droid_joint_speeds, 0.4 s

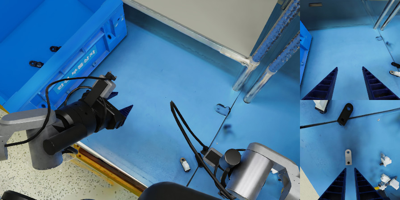R joints -49 -53 66 -122 -54 88 -81, 252 -175 62, 2 -1 -100, 93 -36 2, 19. L joints -1 78 -28 -140 18 38 33, 349 190 178, 67 -38 -64, -39 -91 13, 56. Camera 121 34 1132, 25 9 -96, 32 -95 0

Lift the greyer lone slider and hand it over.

[0.07, 0.06, 0.08, 0.15, 0.12, -0.12, -0.05, 0.82, 0.00, 0.00, 0.00, 0.00, 0.00, 0.00, 0.00, 0.45]
